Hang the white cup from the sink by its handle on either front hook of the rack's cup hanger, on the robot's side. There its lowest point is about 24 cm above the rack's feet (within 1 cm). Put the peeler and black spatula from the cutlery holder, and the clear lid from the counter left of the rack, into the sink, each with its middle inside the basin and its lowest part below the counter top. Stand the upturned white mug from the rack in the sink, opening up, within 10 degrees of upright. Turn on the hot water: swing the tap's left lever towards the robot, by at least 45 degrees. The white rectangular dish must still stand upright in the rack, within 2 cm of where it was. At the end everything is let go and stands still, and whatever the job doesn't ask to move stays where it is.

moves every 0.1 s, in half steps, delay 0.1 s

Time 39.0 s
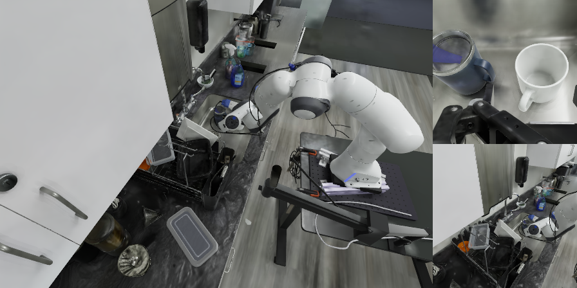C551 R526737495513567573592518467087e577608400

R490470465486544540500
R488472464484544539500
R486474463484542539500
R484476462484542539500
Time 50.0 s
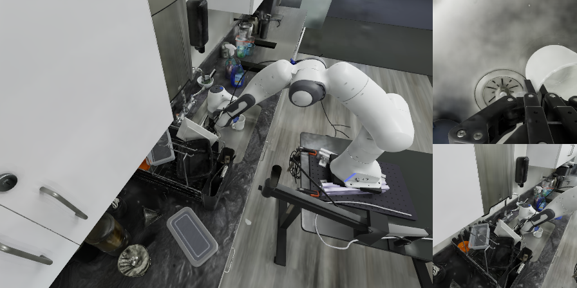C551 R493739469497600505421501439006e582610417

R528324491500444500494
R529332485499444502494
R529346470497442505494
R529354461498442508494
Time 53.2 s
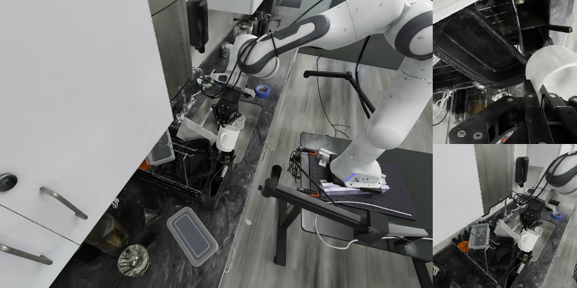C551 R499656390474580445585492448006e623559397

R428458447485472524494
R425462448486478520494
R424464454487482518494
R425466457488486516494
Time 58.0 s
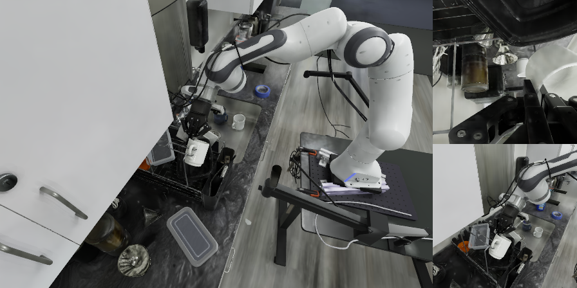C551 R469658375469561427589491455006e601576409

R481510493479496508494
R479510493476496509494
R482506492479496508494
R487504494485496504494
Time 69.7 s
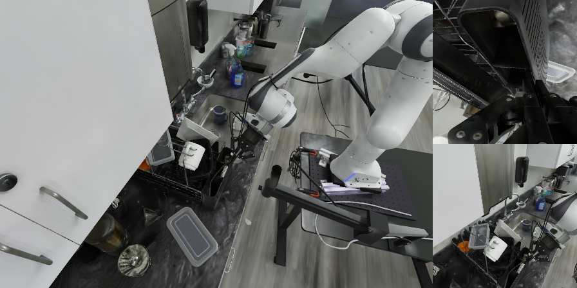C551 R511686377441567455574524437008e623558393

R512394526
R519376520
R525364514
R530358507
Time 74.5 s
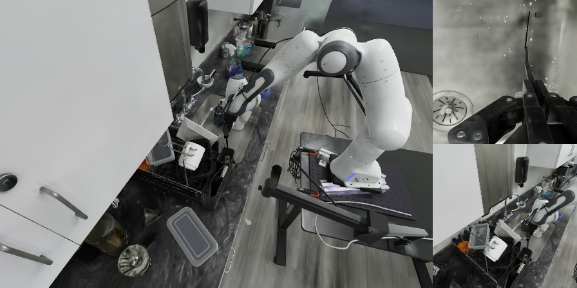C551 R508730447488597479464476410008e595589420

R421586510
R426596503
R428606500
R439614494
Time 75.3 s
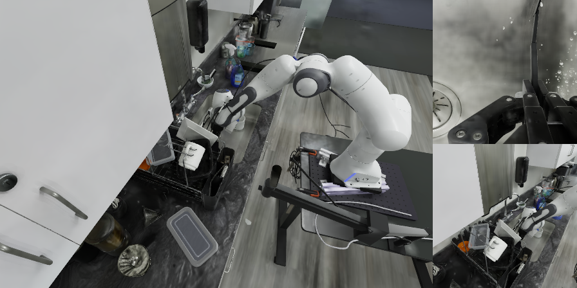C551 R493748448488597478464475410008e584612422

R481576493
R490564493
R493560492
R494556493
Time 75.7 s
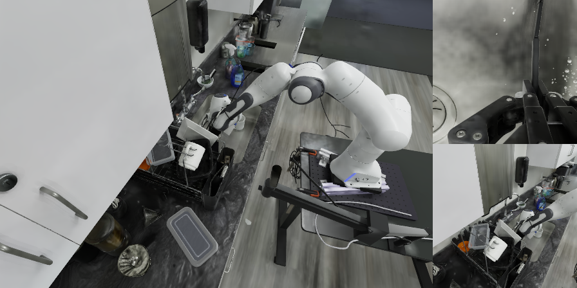C551 R490755448487597478463475410008e582619422

R494552495
R494548493
R494546493
R496544494
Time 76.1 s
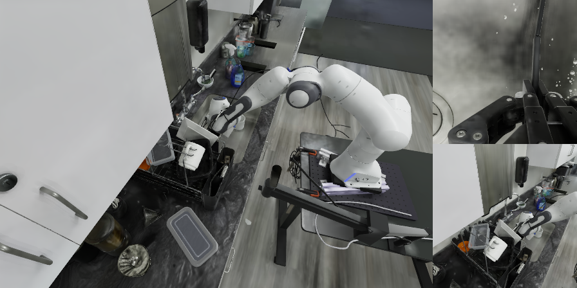C551 R489759448488597478464475410008e581624422

R496544494
R496542494
R498538495
R501534494
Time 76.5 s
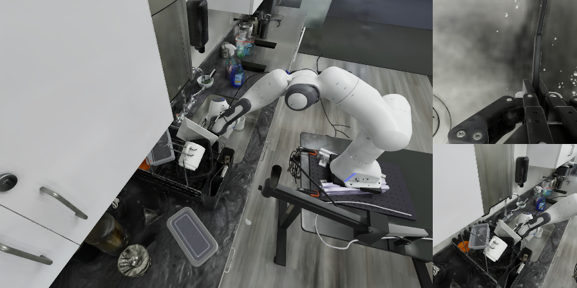C551 R488761447488597478464475410008e581626422

R501530494
R503526495
R503526495
R503526495
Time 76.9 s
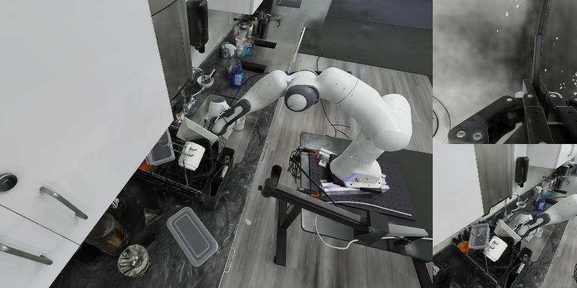C551 R488762447488597478464475410008e581627422

R503524495
R500518496
R498508499
R495500502
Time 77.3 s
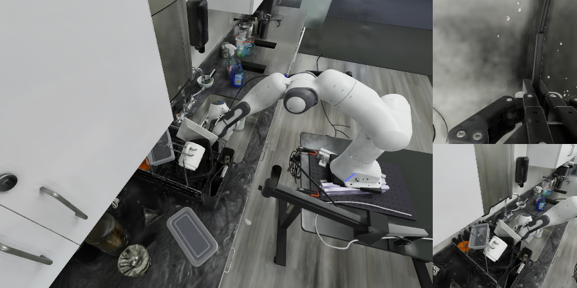C551 R488766446489597478464475410008e580629421

R497494503
R497492503
R497492503
R497492501
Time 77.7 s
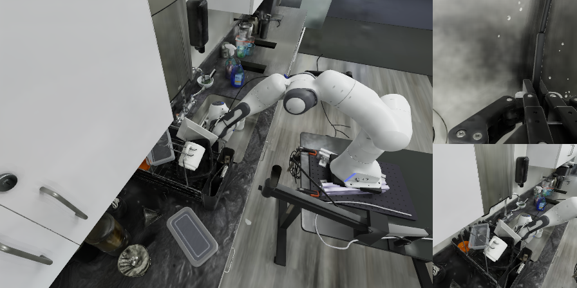C551 R488766447489597478464476410008e580630421

R497494501
R498494499
R498494499
R498496499
R501496498
R501496498
R501496498
R501496498500500500523
R501496498500500500523
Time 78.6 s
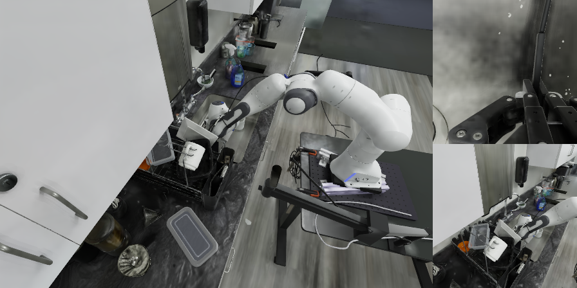C551 R488765447488597479464476410008e580630421

R501496498500500500522
R502498496500500500512
R503500497
R503500497
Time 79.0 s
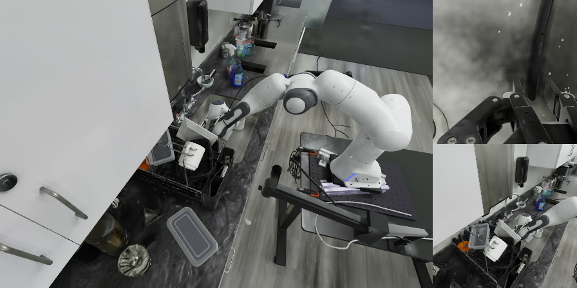C551 R487765447488597479464476410031e580630421

R503500497
R503500497
hold
hold
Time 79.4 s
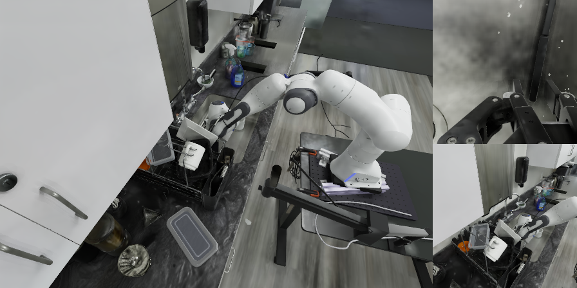C551 R488765447488597479464476410031e580630421

hold
hold
R511462505
R524426511
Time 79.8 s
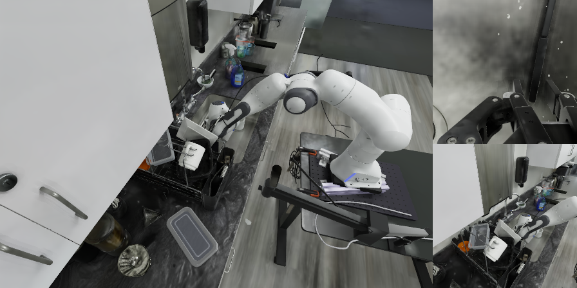C551 R488765447488597479464476410031e581627421

R537392510
R551368508500500500500
R565356497502500501500
R576352484504500502500
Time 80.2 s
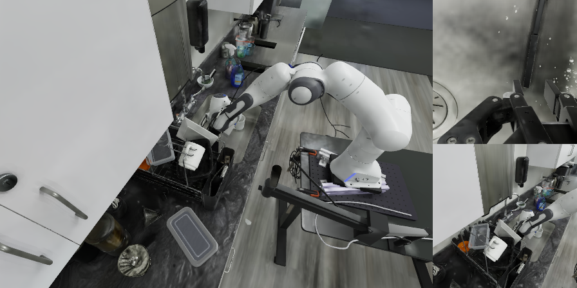C551 R491749449487597481464477409031e584613421

R583350472505500503500
R586350467507500503500
R585352464507502503500
R582352461507502503500
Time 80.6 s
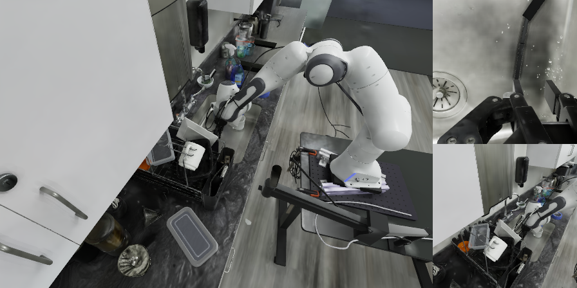C551 R499730447486598484465480408031e591593417

R575358453509504504500
R567362445513504506500
R560370433515506507507
R554376426516508508507
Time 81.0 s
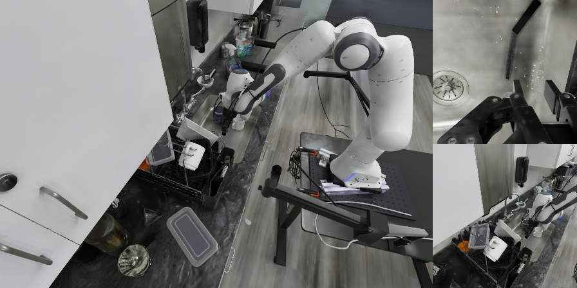C551 R510708439483598489466484407032e605573407

R548384414518508508513
R544388408520508509508
R538392399522508510514
R532396392523508513508
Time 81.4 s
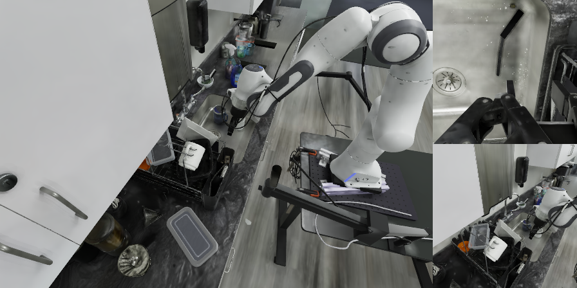C551 R515694426480598498466491407047e617562397

R528398387524508515514
R526398386524508515508
R523398387522508515514
R518398389521508516508
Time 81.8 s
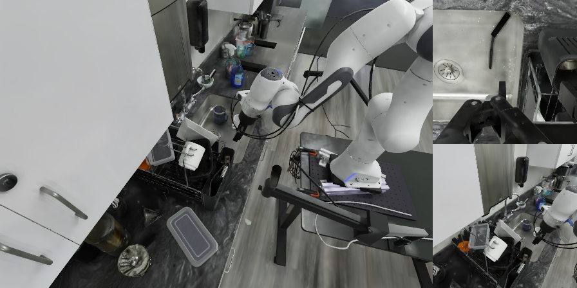C551 R521679405473596511465501406063e634555387

R511412399520508514514
R505428412519510511508
R498444428517510510506
R484462433516508509500
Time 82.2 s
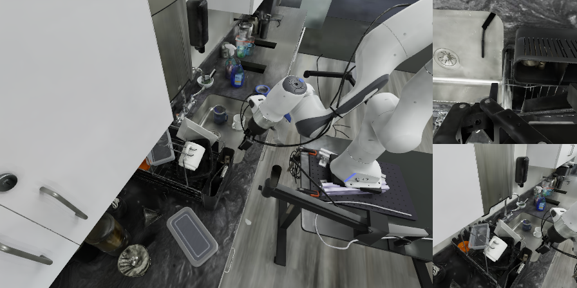C551 R524669388467592520464507407078e645553382

R473476430516508509500
R467484434516508509500
R452494432516508509500
R438504430514506509500
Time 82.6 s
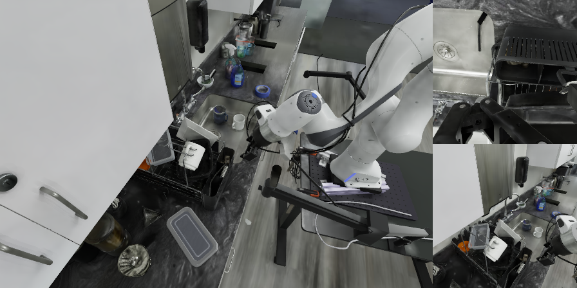C551 R524669376462589527464513408078e646553380

R426514426514506509500
R430512446508506506500
R425520448508506506500
R419526447509506509500
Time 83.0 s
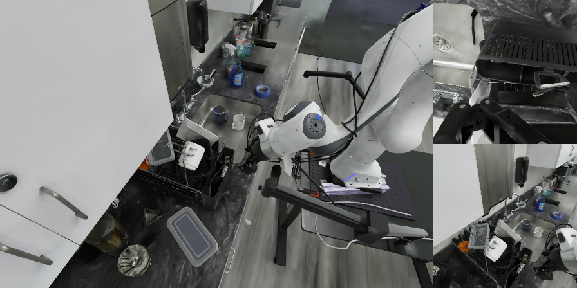C551 R521672367460586532465517408078e639554379

R420526450509506509500
R419538465506508507500
R420542483504508506500
R424534498502508505500
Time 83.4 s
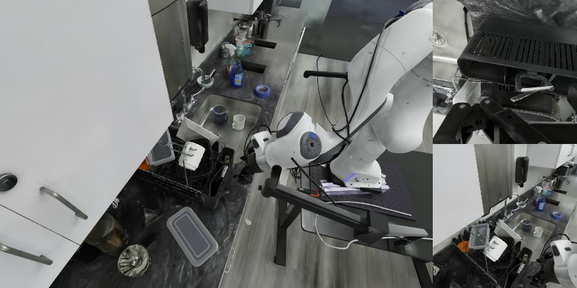C551 R516678361457584534465520408078e630556379

R429532507500508504500
R432524513500508504500
R436520515502508505500
R440516512500508504500
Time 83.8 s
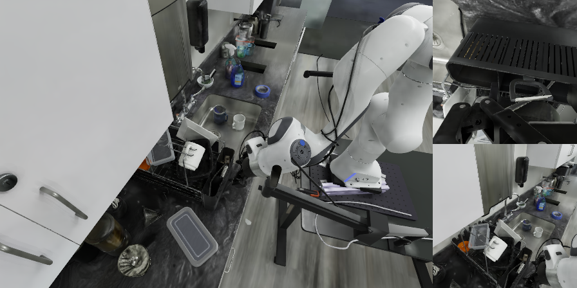C551 R512684362458584535465520409078e623558380

R446508508500508504500
R446504508500506504500
R447504509501506507500
R447506511501506507500
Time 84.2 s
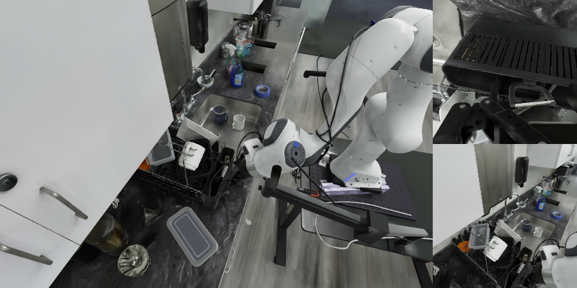C551 R511686363458584535465520409078e619560381

R448508511499508506500
R447508509499506506500
R449504505499506506500
R453500502499506506500
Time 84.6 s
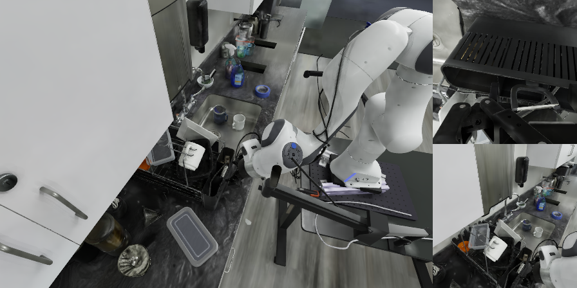C551 R510688364458583536464521409078e618560381

R453496501499506506500
R455494501499506506500
R455492501499506506500
R457492502499506506500
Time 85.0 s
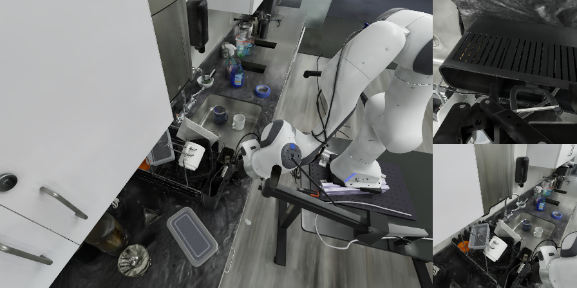C551 R509689364458584536464521409078e617561381

R462494502500506504500
R471496502
R479496502
R491496500
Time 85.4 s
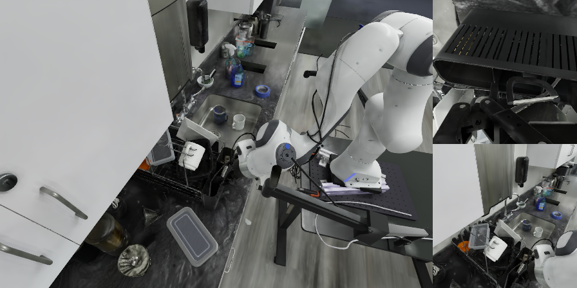C551 R505689364457583536461519410078e614562381

R497496501
R504496502
R505496503
R505496503
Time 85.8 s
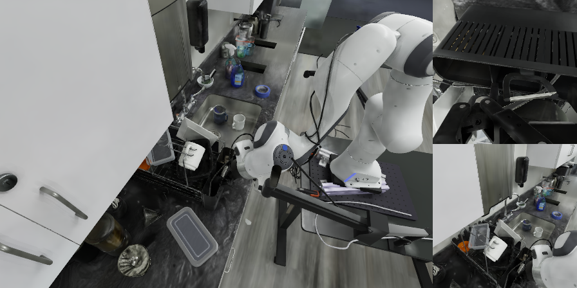C551 R503688364457583537461520410078e613563381

R505496503
R505496503
R505496503
R505496503
R505496503
R505496503
R505498503
R505498503
R504500500
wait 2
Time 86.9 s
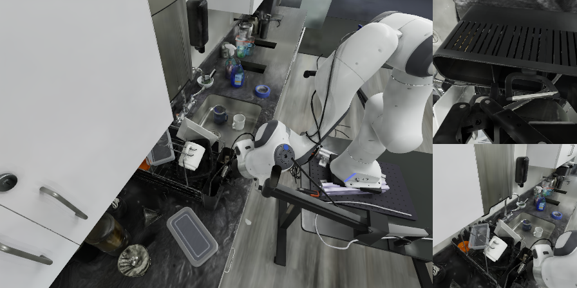C551 R504688365457582537461520410078e614562381

hold
hold
R498500499500500500460
R498500499500500500460
R498500499500500500460
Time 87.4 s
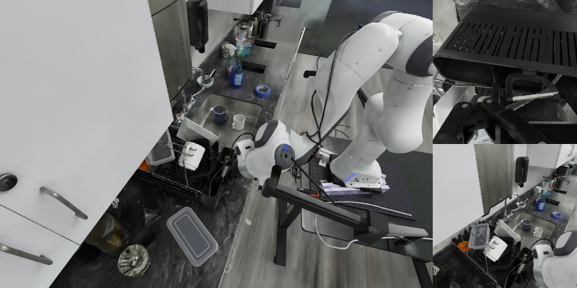C551 R504688365457582537461520410064e614562381

R498500499500500500460
R500500500500500500460
R500500500500500500460
R500500500500500500460
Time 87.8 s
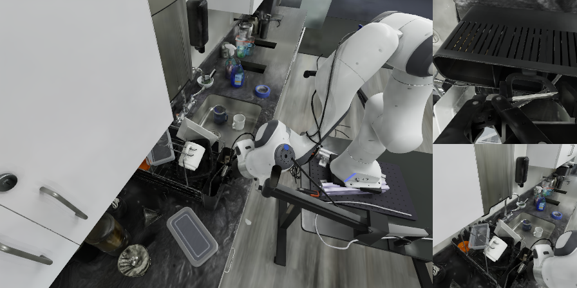C551 R504688365457582537461520410061e615562381

R500500500
R500500500
R500500500
R500500500
R503480493
R509458486
R513420482
R516392483499498497490
R520364490
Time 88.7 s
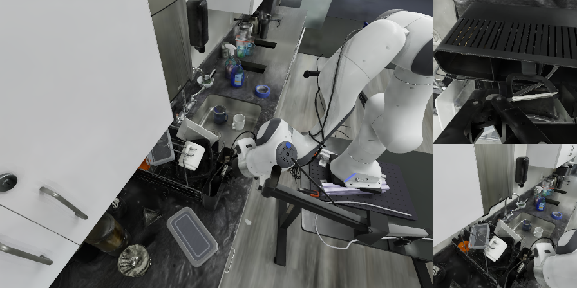C551 R504682363457583536460519410061e618561381

R524350496
R526342501500496496490
R525344503500496496490
R527356513499496493490
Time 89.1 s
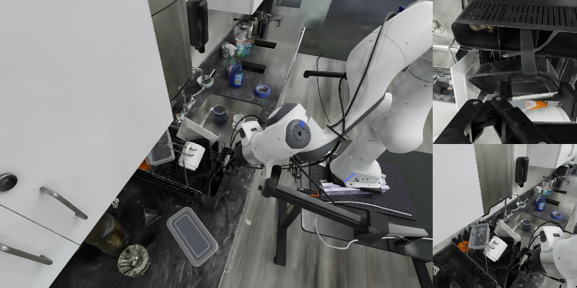C551 R506657361458583535460517410061e633555379

R524370520496496489490
R526414545494496480490
R523452570490496473490
R520482582489498471490
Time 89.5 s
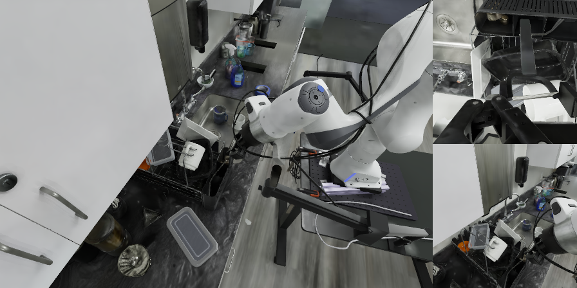C551 R511641366464587533461518410061e644553378

R517500587490498469490
R515504586488498468490
R515504586486498467490
R506502562489496475490
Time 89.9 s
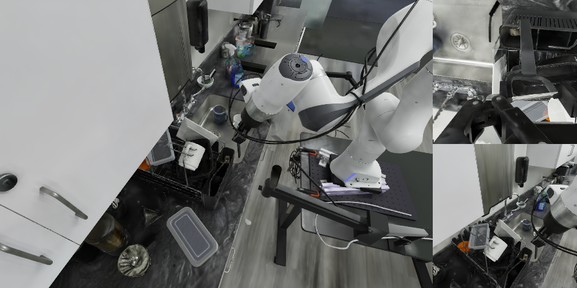C551 R516642378476593529463519409061e646553379

R501506564490496478490
R502514567489496477490
R502518578488498474490
R497526587488498474490
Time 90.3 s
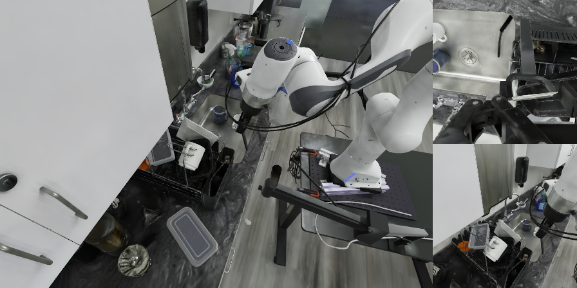C551 R519642389487596526465520408061e645553381

R492532589487498476490
R488538583488498479490
R484546578488498483490
R480552577489496486490
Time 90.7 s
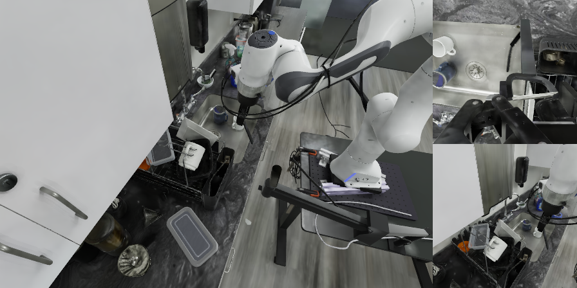C551 R522648404499598521467519408060e639553384

R477554573490496489490
R472560571492496494490
R464566569492496498490
R459572569492496503490
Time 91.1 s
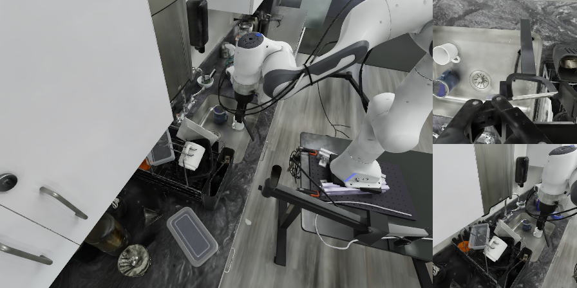C551 R522655413504598518468519407060e634555387

R461554550494496504490
R461558550493498506490
R461562552495496506490
R459570560494496508490
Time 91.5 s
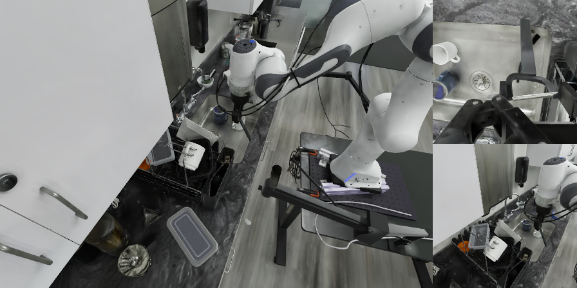C551 R520664421504599517468517407060e628556390

R465558552495496506490
R466564555495496506490
R464568558495496506490
R462574564496496509490
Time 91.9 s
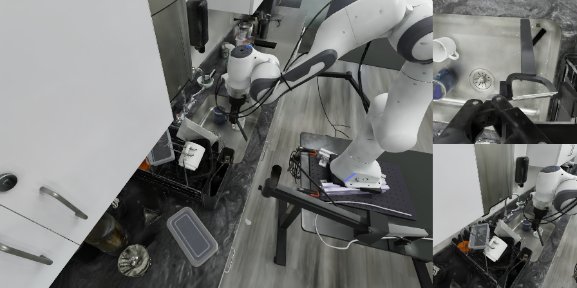C551 R518673429502599516468515406060e623559393

R465560552497498507490
R466564555495498506490
R462568558495496506490
R459574565494496508490
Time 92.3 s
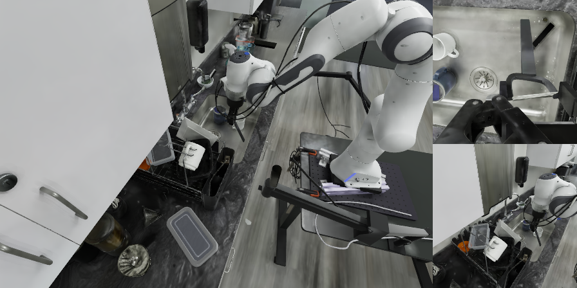C551 R516682435500599514468514406060e617562397

R461562555497496507490
R462568553494496508490
R463574551492496507490
R463582556490494508490
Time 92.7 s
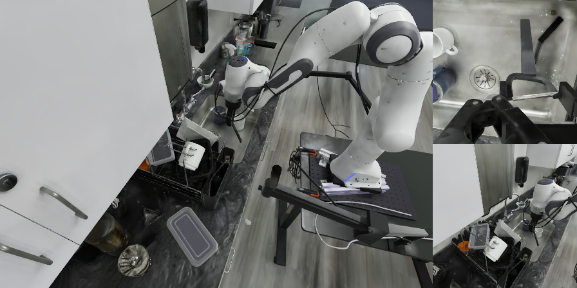C551 R514690441498599513468512406060e612565400

R464592554488494508490
R465600552483494508490
R464600545483494508490
R465602537481492509490
